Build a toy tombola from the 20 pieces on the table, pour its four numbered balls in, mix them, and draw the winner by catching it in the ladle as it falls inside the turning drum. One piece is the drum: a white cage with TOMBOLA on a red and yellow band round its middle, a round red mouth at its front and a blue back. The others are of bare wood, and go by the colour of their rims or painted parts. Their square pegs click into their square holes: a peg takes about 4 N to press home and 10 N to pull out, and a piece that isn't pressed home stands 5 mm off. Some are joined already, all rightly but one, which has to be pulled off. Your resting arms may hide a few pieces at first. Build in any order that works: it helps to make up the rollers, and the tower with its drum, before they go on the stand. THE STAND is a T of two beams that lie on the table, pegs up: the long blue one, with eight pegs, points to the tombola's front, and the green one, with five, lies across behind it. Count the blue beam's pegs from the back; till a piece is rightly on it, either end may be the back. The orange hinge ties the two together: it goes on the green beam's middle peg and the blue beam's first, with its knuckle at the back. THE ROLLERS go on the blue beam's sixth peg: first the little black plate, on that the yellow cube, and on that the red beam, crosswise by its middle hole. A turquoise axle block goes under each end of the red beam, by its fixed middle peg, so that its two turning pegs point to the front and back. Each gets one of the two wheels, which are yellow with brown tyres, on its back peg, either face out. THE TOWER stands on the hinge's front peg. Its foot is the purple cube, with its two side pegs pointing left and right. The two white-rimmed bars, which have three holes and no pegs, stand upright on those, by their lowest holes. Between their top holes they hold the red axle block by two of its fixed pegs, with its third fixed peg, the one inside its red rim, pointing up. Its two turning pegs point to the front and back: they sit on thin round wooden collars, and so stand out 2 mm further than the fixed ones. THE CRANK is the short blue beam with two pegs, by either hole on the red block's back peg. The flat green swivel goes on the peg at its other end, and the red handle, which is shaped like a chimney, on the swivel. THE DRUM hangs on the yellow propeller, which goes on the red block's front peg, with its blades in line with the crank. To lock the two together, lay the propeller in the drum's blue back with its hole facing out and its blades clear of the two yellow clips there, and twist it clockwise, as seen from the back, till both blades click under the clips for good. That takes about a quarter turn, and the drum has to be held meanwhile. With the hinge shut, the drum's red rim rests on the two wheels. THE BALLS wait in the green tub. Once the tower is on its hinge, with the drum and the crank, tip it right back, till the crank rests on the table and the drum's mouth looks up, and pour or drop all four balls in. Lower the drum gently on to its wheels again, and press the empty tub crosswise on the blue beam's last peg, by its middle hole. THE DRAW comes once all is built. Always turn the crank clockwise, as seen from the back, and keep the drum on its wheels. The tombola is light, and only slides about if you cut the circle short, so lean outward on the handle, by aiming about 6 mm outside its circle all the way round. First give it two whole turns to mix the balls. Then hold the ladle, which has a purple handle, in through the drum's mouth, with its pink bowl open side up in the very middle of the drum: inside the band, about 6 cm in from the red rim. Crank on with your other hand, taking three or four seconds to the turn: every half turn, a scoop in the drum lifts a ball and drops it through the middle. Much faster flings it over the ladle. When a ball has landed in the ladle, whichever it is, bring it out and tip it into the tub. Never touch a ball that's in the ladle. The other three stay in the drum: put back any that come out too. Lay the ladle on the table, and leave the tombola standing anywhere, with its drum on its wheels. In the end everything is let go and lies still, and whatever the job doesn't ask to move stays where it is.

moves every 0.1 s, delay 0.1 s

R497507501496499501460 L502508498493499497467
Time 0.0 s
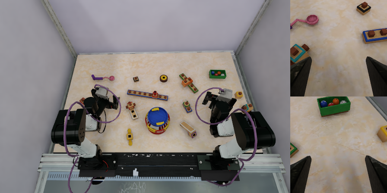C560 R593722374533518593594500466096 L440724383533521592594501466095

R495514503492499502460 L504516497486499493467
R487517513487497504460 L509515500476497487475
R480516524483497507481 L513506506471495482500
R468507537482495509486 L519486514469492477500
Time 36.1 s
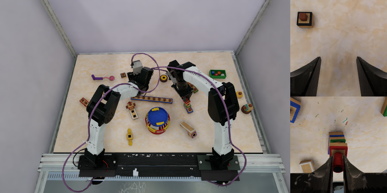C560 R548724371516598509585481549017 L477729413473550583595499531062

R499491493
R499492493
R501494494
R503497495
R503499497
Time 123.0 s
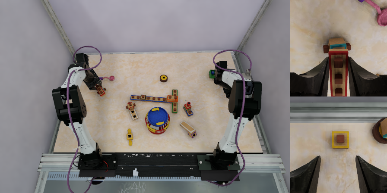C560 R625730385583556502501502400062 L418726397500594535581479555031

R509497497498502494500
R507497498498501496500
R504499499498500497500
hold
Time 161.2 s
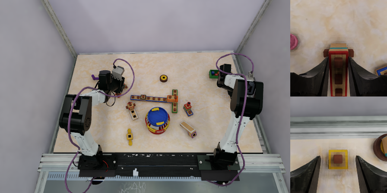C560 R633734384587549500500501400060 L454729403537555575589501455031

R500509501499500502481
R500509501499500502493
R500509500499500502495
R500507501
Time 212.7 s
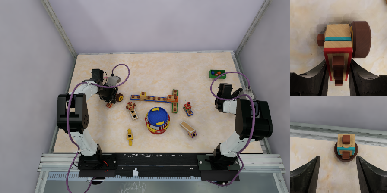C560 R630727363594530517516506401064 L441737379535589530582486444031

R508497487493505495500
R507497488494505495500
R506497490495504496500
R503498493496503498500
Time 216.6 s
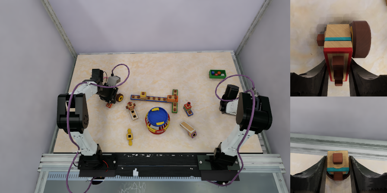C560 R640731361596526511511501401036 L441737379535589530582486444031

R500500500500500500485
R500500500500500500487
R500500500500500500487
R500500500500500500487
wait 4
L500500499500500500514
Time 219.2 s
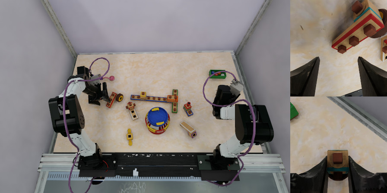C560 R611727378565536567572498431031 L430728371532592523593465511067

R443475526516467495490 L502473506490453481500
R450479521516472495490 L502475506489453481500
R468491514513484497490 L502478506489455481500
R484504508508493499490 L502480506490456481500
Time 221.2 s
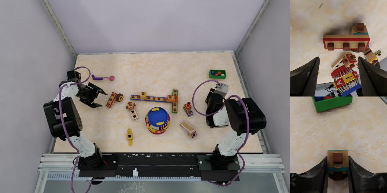C560 R594731383539527588591500460031 L429725373536589530545456578067

L499503499
L499503499
L499503499
L499503499
L499503499
L499503499
L499502499
R500500500500500500514 L499502500
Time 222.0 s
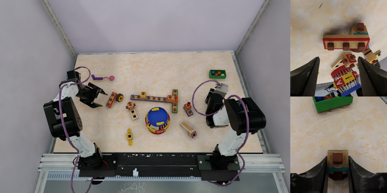C560 R593731384539527588591500460031 L429725373536589530545456578067

R500500500500500500514 L500502500
R500501499499500500513 L500502500
R500501499
R500502498497500500500
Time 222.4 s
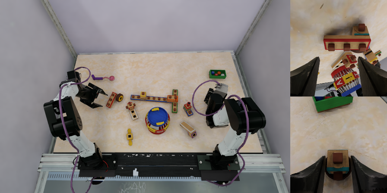C560 R593731384539527588592500460044 L429725373536589529545456578067

R500503497496500499500
R500502494492500499500
R500499493489499499500
R499496490480498500500
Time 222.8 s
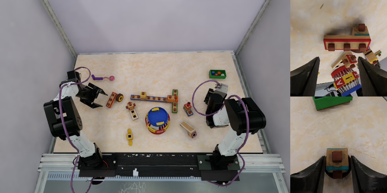C560 R593732383539529587592499460044 L429725373536589529545456578067

R498492491474497502500
R496493496466496507500
R495500497458496511500
R497510489452498514518
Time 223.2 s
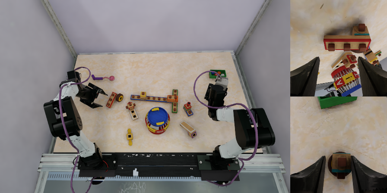C560 R592724387534548581593495464044 L429725373536589529545457578067

R497516479448499516518
R496517465446501519513
R496511456446503520500
R497499453451505521500
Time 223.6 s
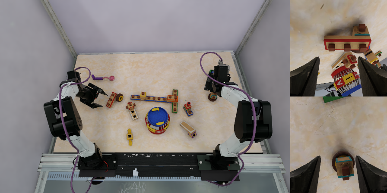C560 R592724389524577559594496466062 L429725373536589529545457578067

R496488455456506520500
R499490467468506516500
R500495478479505511500
R501502484488503506500
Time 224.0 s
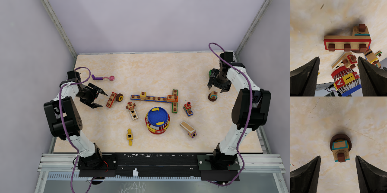C560 R592721386512594530592500462062 L429725373535589529545457578067

R503503491494501502500
R503499496
R504497497
R504497497
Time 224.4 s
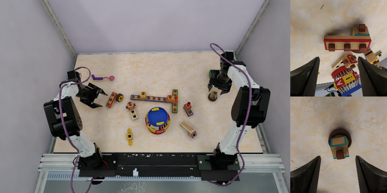C560 R592723384510596525592501460062 L429725373535589529545457578067

R504497497
R504497497
R504497497
R503497497
R502497498
R501497498
R500499498
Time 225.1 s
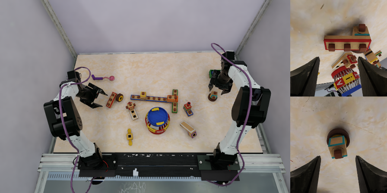C560 R593722383510597524591501459062 L429725373535589529545457578067

hold
hold
hold
hold
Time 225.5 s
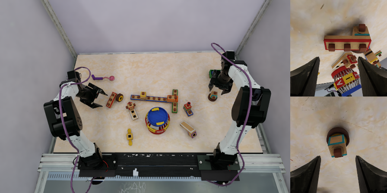C560 R593722383510597523591501460062 L429725373535589529545457578067

hold
R500502503501494500500
R499503506502488500500
R499509509503483499500
R499514511504479499500
R499523509504485499500
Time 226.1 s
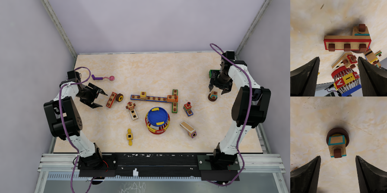C560 R593722384508597525595500469062 L429725373535589529545457578067

R499529504502492500500
R499527500500497501500
R499520500
R499512500501500501482
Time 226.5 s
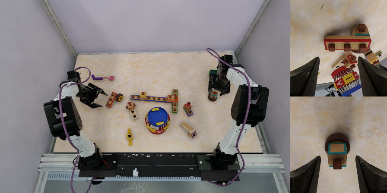C560 R593729384506597525597500478062 L429725373535589529545457578067

R499507500501500501482
R499504501501500501481
R499504501501500501493
R499504501501500501495
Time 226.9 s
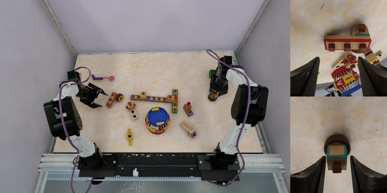C560 R593730383506597524597500478041 L429725373535589529545457578067

R499504501
R499504501
R499503500
R499502500500500500479
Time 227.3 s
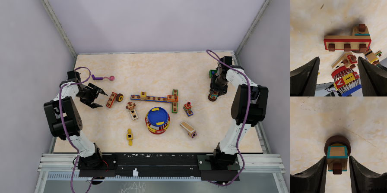C560 R593731383505597525597501478039 L429725373535589529545457578067

R500501500500500500479
R500501500500500500485
R500500500500500500487
R500501500500500500487
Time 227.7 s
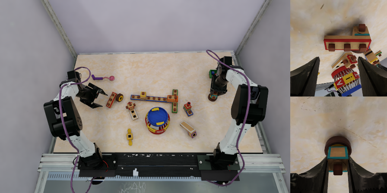C560 R593731384505597525597501478031 L429725373535589529545457578067

R500500500500500500487
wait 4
L500501502
L502503503501500500500
L504506504502500499500
L506509505
L507512504
L509515501
L510518498498498498500
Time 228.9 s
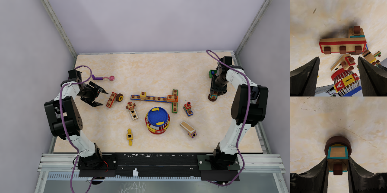C560 R593731384505597525598501478031 L430725376535588532547454575067

L511519496497497498500
L510519495497497498500
L510519495497497498500
L507518494497497498500
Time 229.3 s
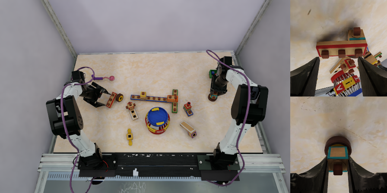C560 R593731384505597525598501478031 L433728376536588532547453575067

L506516493496498498500
L504513493496498499491
L503511493496498499491
L503510493496498499487
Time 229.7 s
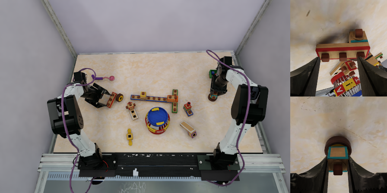C560 R593731384505597525598501478031 L434730376536588532547453575062

L502510492496498499493
L502510492496498499495
L502510492496498499500
L502510492496498499500
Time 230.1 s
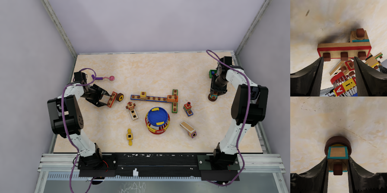C560 R593731384505597525598501478031 L434730376536588532546454576052

L501509494497499499500
L500507496498499500479
L500507496498499500479
L500506497498500500485
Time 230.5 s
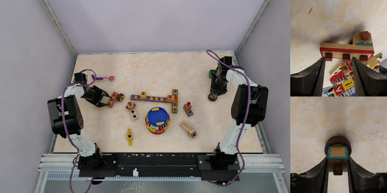C560 R593731384505597525598501478031 L435731375537587531544454577041

L499507496498500501494
L499507496
L499507496
L499507496
L499507496498501502506
L499507496
L499507496
L499507496
L499507496
L499507496
L499507495
L499507496
L499507496
L499507496
L499507495
L499507495
L499507496
L499504498499500501534
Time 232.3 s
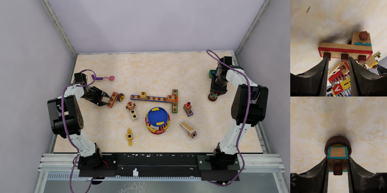C560 R593731384505597525598501478031 L435731375538587532544453577035

L500501500500500500534
L500501498499500500527
hold
L499493500500501499500
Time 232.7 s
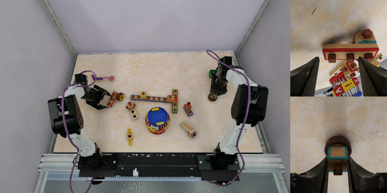C560 R593731384505597525598501478031 L435733374537588530544455578068

L497491498
L494486495499502499500
L491481491498503499500
L482469491499502499500
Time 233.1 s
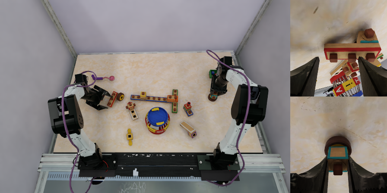C560 R593731384505597525598501478031 L435733373537588528544456578068

L472458495
L476464504504500501500
L487475509506500502500
L500484506506501501500
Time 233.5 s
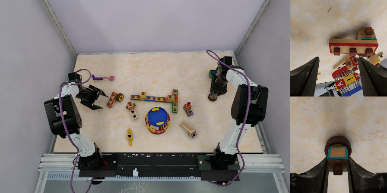C560 R593731384505597525598501478031 L429729372537589526543459580068

L503487504505502501500
L502487503504501500500
L502487503504501500500
L501487503504501500500
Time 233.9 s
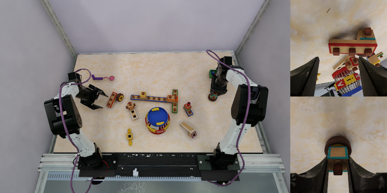C560 R593731384505597525598501478031 L429729372536589526544459580068

L500487503504501500500
L500487503504501500500
L500487503504501500500
L500487503504501500500
L500488503504501500500
L501491502
L501494501
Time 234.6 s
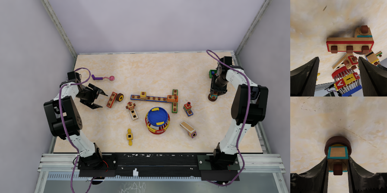C560 R593731384505597525598501478031 L429726373536589529545457578068

L501497501
L501498501
L501498502
L501498502
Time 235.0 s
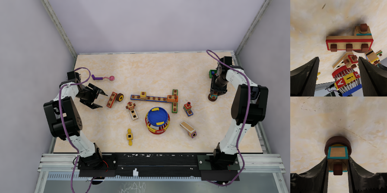C560 R593731384505597525598501478031 L429726372536589529545456578068

L500499502
hold
hold
hold
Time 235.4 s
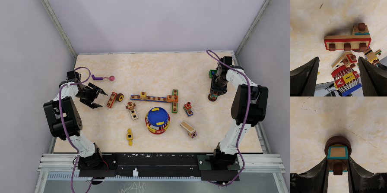C560 R593731384505597525598501478031 L429725373537588529545455577068

hold
L501502502500499500500
L501504505501498501500
L504507506501497501500
L507511508502496501500
L509515506501497501500
L509519503500497501500
L509522500498497500500
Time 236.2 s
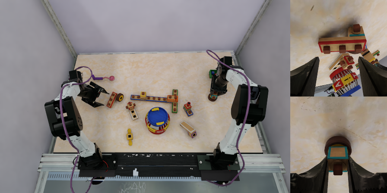C560 R593731384505597525598501478031 L432726375537587532545453576068

L509524499498497501500
L507523497497497501500
L505522495496497501500
L501519495495497501490
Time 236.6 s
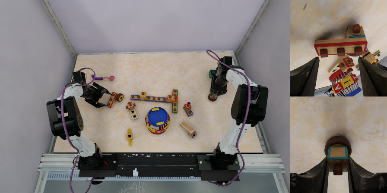C560 R593731384505597525598501478031 L435728375537587533545452575068

L499517495495497501490
L499517494495497501486
L499516495496497501493
L499515495496497501495
